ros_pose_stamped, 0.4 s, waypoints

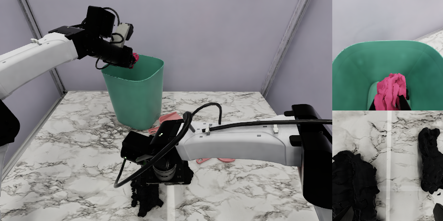R 198 -6 57, 30 -2 -95, 2 -100 3, 93. L 540 130 289, 75 -38 -55, -45 -89 0, 18. Camera -90 -1 568, 77 -1 -64, 0 -100 1
right_pose: {position: {x: 0.1981, y: -0.0056, z: 0.0570}, orientation: {x: 0.988, y: 0.012, z: 0.152, w: 0.011}}
right_gripper: {position: 0.0931}
left_pose: {position: {x: 0.5401, y: 0.1302, z: 0.2890}, orientation: {x: 0.856, y: -0.201, z: 0.463, w: 0.111}}
left_gripper: {position: 0.0182}

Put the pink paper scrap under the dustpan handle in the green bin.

right_pose: {position: {x: 0.1938, y: 0.0020, z: 0.0455}, orientation: {x: 0.989, y: 0.011, z: 0.149, w: 0.003}}
right_gripper: {position: 0.0884}
left_gripper: {position: 0.0574}
